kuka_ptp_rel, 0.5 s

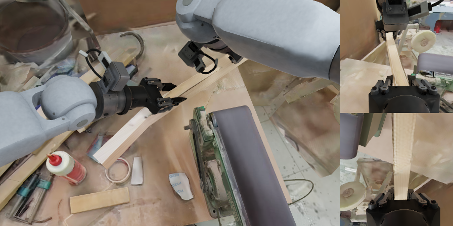R joints -104 -74 63 84 22 -16 -75, 586 -280 313, 26 -49 -83, 88 48 0, 28. L joints 118 51 -84 -108 -102 12 12, 487 -98 320, 25 -80 -55, -95 -30 0, 37. Camera 168 -16 883, 43 -7 -90, -16 -99 0

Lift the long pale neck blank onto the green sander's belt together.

R: PTP_REL {A1 4.62, A2 -0.12, A3 -2.65, A4 4.35, A5 3.41, A6 -1.40, A7 0.44}
R: GRIP(0.0)
L: PTP_REL {A1 -1.73, A2 -0.91, A3 -0.52, A4 -2.30, A5 -0.20, A6 0.92, A7 0.72}
L: GRIP(0.0)
